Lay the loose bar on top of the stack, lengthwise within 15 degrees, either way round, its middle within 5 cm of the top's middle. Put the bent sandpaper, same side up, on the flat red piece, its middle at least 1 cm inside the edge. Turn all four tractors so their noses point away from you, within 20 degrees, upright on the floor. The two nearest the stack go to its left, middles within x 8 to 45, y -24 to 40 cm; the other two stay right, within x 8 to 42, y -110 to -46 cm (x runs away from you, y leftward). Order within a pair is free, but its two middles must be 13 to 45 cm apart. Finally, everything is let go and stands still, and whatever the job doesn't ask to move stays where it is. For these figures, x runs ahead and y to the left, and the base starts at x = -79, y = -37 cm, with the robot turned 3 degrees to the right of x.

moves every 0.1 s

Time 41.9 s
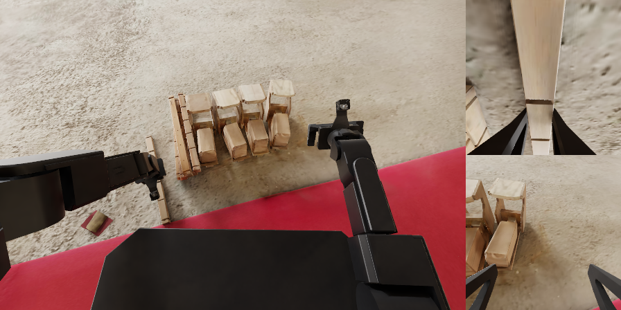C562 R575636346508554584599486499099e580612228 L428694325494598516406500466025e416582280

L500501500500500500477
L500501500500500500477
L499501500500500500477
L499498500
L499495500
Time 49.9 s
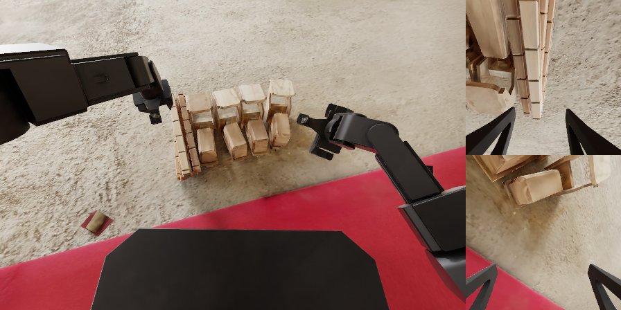C562 R569638340504584555528446580099e608593249 L443638361500599517404504473055e413549298

R496497500487468480500 L502495501
R498501498486467482492 L501497502
R499500499487467483492 L501497502
R502500499487466483490 L501497502
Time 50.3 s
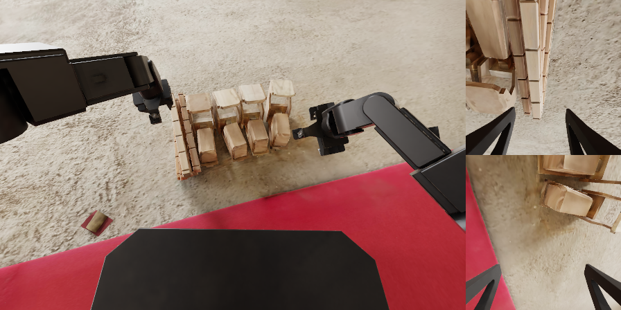C562 R565637338500593537471464589090e612578266 L443638361500599517404504473055e412549298

R500500498487465485494 L501497503
R501500499488464487491 L501498503
R502500498487463488495
R504506496488462488494
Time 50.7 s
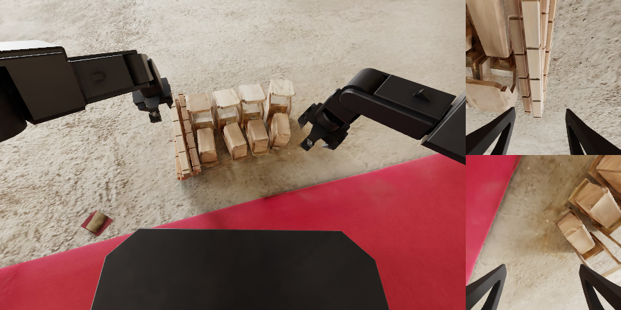C562 R562637336497598518424486563079e610557284 L443637361500599517404505473055e412548298

R504513496488462490500
R505522494488467492500
R503526497491471494500
R502523500494480497500
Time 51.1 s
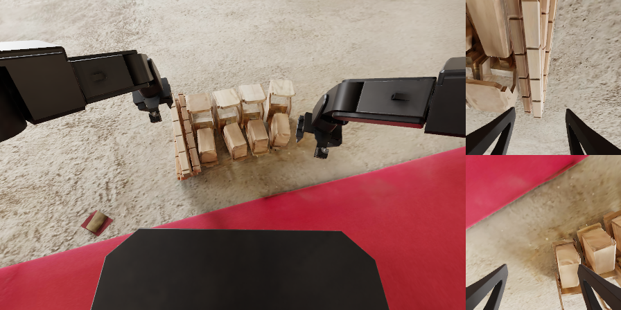C562 R562645333498600502403497522076e602545295 L443637361500599517404505473055e412548298

R506518502496488497500
R506509505499495498500
R503502505
R499500504
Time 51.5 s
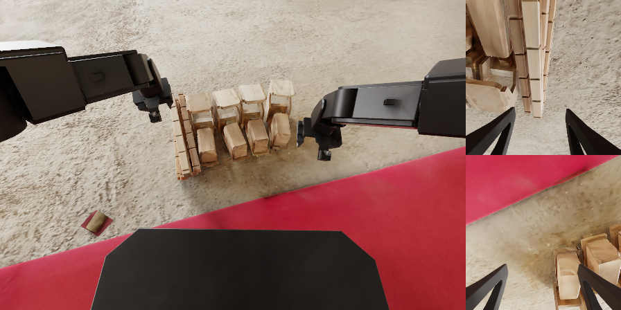C562 R563649333499600499401499515076e599545297 L443637361500599517404505473055e412548298

R498499504
R498499504
R498500503
R499500503
R500500502
hold
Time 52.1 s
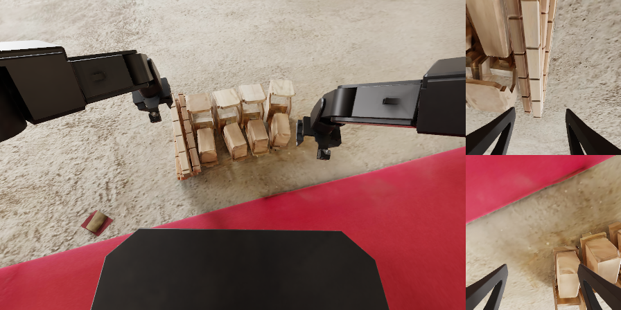C562 R563648334499600499401499515076e599545297 L443637361500599517404505473055e412548298

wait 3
B505500503
B510498505
B515497507
B519496507
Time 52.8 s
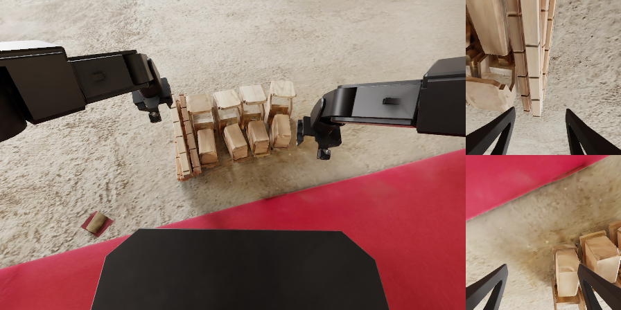C561 R561642337499600499401500515076e597539300 L441630365500599517404505473055e410542301

B520496508
B520495508
B520495508
B520495508
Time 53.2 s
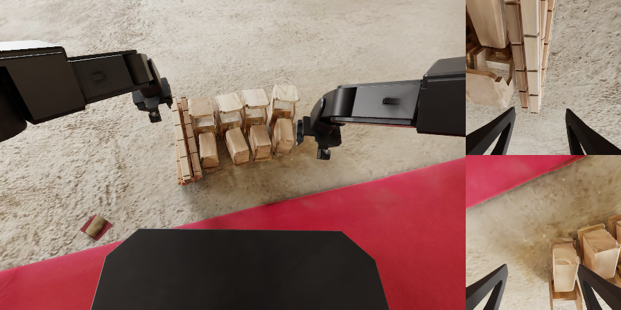C560 R562636340499600499401500514076e598533304 L442625367500599517404505472055e412536303

B520495507
B520495507
B520495508
B520495508
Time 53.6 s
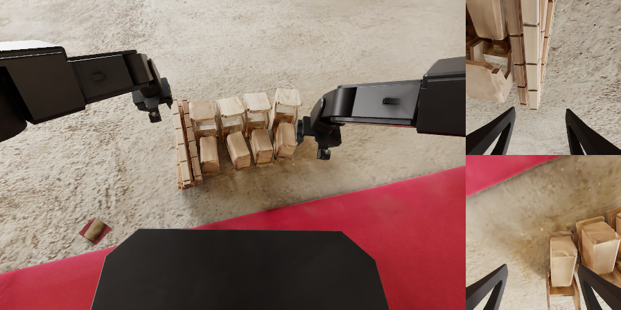C561 R564643339499600499401500517076e599540301 L444632368500599517403505475055e413543305

B520495508
B520495508
B520495508
B520495508
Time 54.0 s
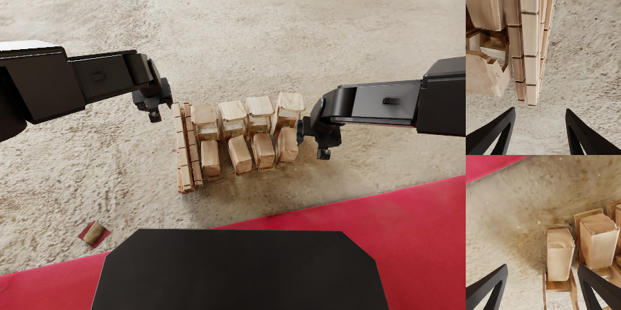C561 R562641332499600499401500515076e598538294 L442630359500599517404505473055e412541295

B520495508
B520495507
B520495507
B520495508
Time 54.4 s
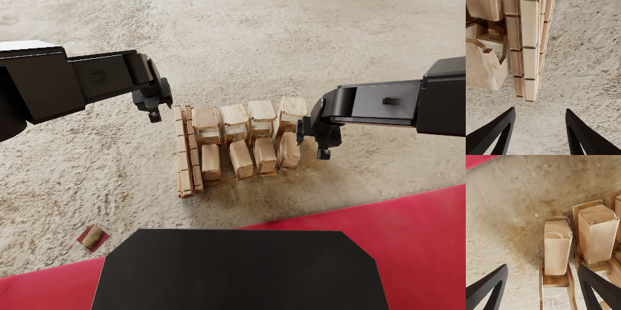C561 R563642337499600499401500516076e599539299 L443630365500599517404505474055e413542302

B520495508
B520495508
B520495508
B520495507
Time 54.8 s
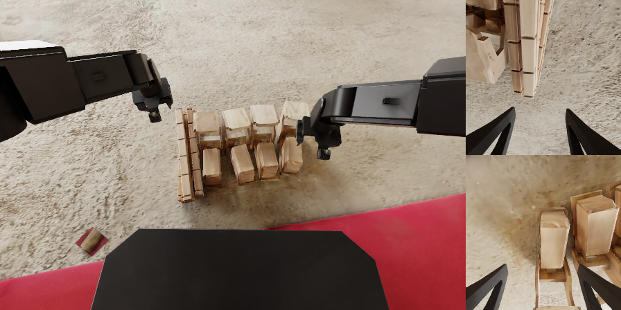C561 R562643339499600499401500515076e598540302 L442631366500599517404505473055e412543302

B520495507
B520495508
B520495508
B520495508
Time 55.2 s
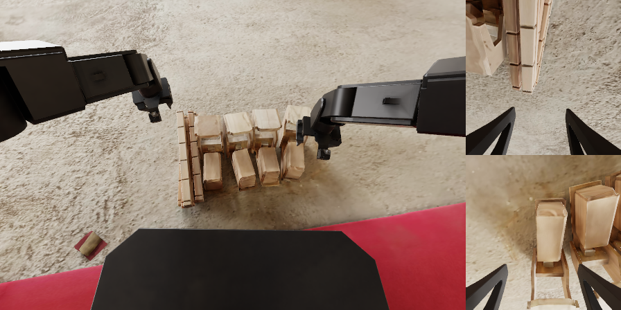C561 R563642337499600499401500515076e599539300 L443631364500599517404505473055e412542300

B520495508
B520495508
B520495507
B519495507
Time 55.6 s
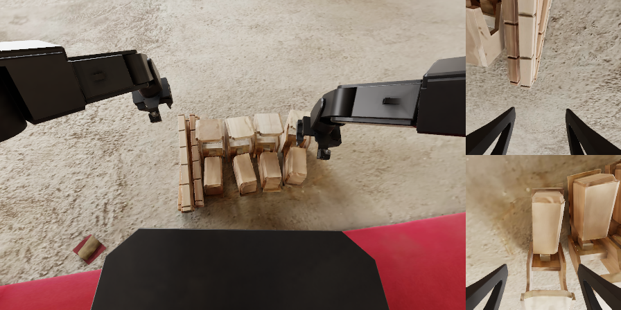C560 R564640341499600499401500514076e600537304 L444629367500599517404505473055e414540303

B519495508
B519495508
B515496506
B510498503
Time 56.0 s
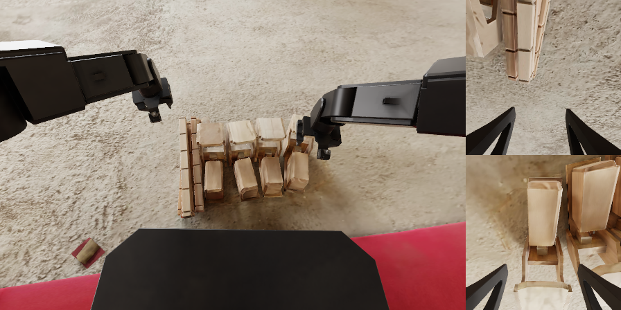C562 R565644337499600499401500515076e601541300 L444633364500599517404505473055e414544300

B506499501
hold
hold
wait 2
R500506500
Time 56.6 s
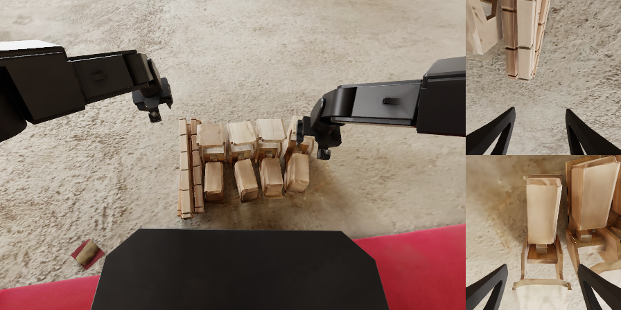C562 R565644337499600499401499515076e600542299 L444633364500599517404505473055e414544300

R500511500
R501524500500501499500
R501537497500502499500
R502544493499503499500
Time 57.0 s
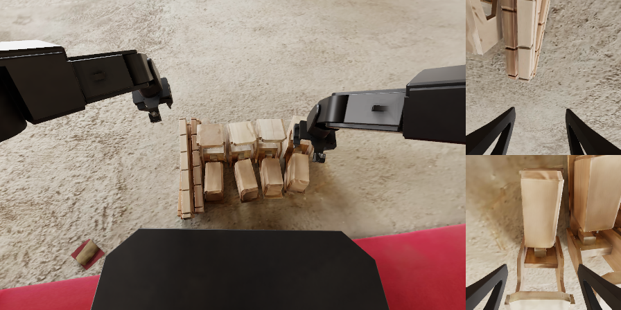C562 R564650338499600501401499515076e598545300 L444633364500599517404505473055e414544300

R504543494499504499500
R505530499500503498500
R505520500
R502510501
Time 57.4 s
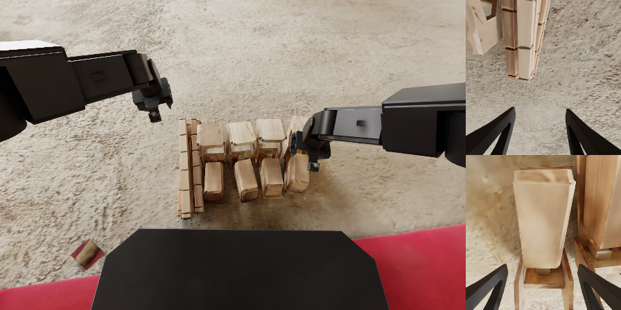C562 R565662336501600500401501517076e593554299 L444633364500599517404505473055e414544300

R502506499
R501505497
R500505497
R500505497
R500505497
R500504498
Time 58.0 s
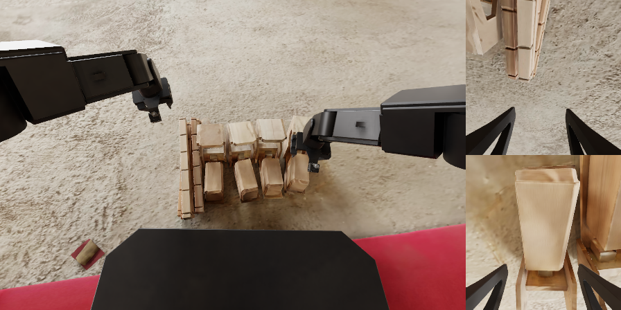C562 R566663336501600500402501518076e593554299 L444633364500599517404505473055e414544300

R499502500
hold
hold
hold
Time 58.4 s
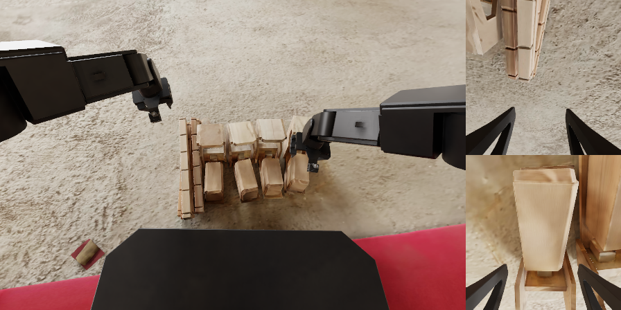C562 R566663336501600500402501518076e592555299 L444633364500599517404505473055e414544300

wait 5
R500505499499501501500
R500509499
R500517498
R499521498
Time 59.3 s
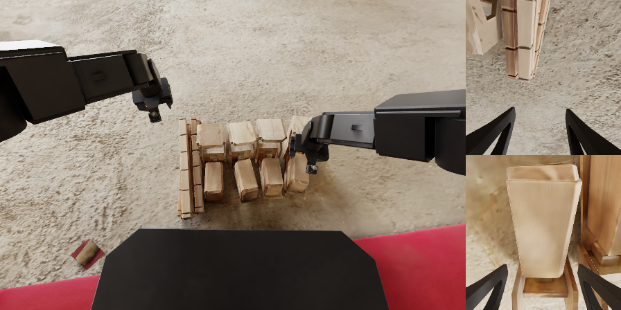C562 R565668336500600500402500518076e590558298 L444633364500599517404505473055e414544300

R500523499
R502523500
R504518501
R505514501
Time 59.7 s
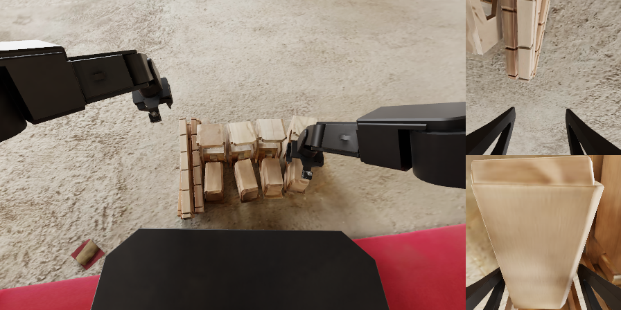C562 R565676335500600500402500518076e585564297 L444633364500599517404505473055e414544300

R504507502
R503503502
hold
hold
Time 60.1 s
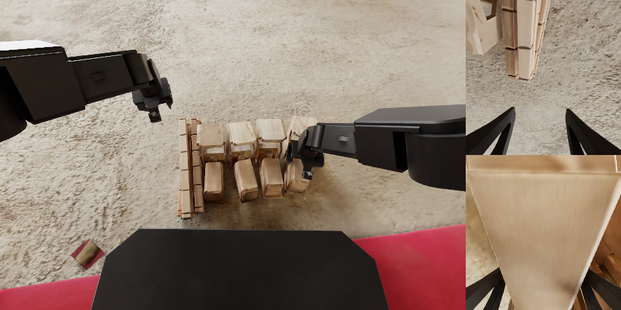C562 R566677336501600500402501519076e584565297 L444633364500599517404505473055e414544300

hold
hold
R499500500500499500460
R499500500500499500460
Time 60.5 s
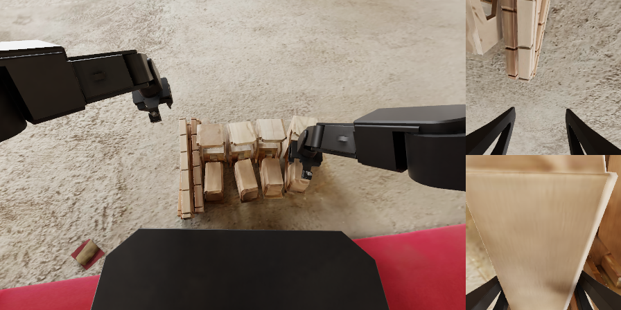C562 R565677336500600500402500518060e584565297 L444633364500599517404505473055e414544300

R501501499500500500460
R502501500500500500460
R501500500500500500460
R501501500500500500460
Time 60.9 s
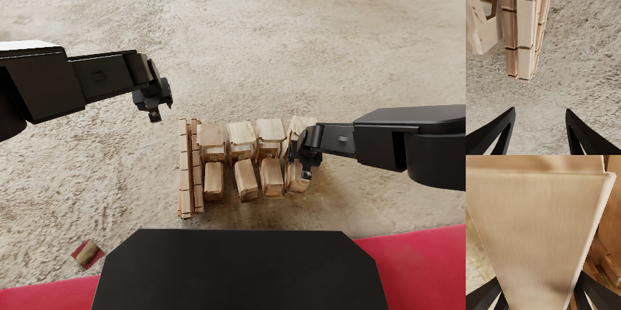C562 R565677336500600500402500518060e584565297 L444633364500599517404505473055e414544300

R501500500
R502499500
R505496499
R508493498
R514485499500503501490
R517475504500506500490
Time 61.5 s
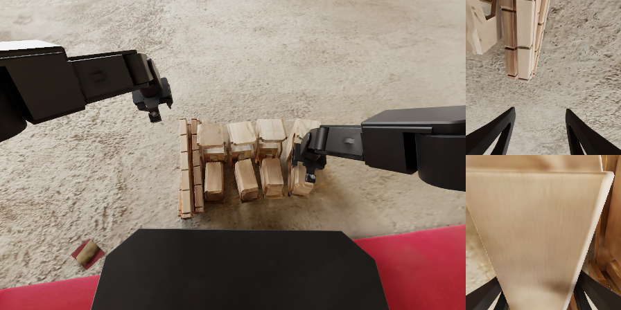C562 R569675332501600497402502520060e588563296 L444633364500599517404505473055e414544300

R518468511501513501490
R515464519504519502490
R513468520504525503490
R514474516503530503490
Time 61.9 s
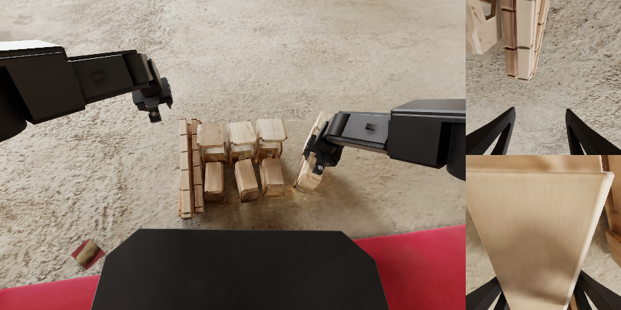C562 R577666334502600497413503549060e598558294 L444633364500599517404505473055e414544300

R516483515503533502490
R517491513502535502490
R517498510501537501490
R519499509501538501490
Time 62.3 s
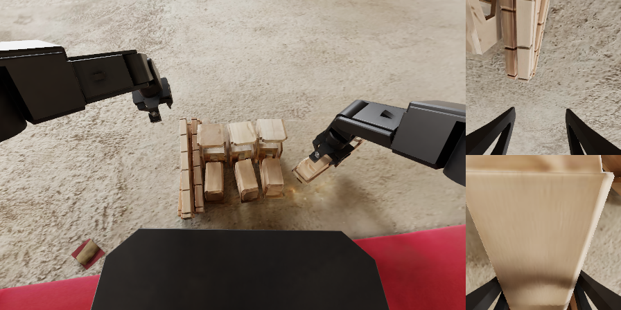C562 R584663336502600498448503585060e602561290 L444633364500599517404505473055e414544300

R512497510502538502490
R507496510502538502490
R500497509502537503490
R496498506501537503490
